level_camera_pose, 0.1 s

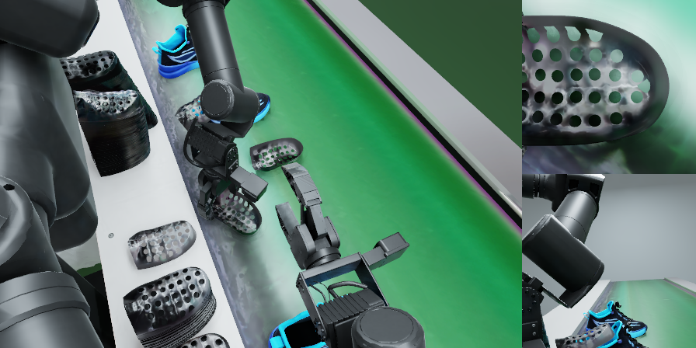R 36 515 360, -35 2 94, -5 100 -4, 108. L -97 799 478, -1 100 0, -58 -1 -81, 87. Camera 793, 0 81 59, 100 0 0
R509629340465502594495600496108 L476700369499600500442499419087

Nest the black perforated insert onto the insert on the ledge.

R508629342463501593497600498108 L476694370499600500443499418060
